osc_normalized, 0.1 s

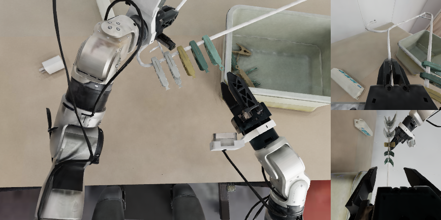R 336 -113 210, 84 54 -3, -5 13 99, 64. L 475 0 212, 68 -55 -48, -59 -80 7, 6. Camera 151 12 701, 24 -2 -97, 7 -100 4

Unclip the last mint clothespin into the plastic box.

[0.008, 0.003, -0.001, 0.000, 0.000, 0.000, -0.58, 0.000, 0.000, 0.000, 0.000, 0.000, 0.000, 1.00]
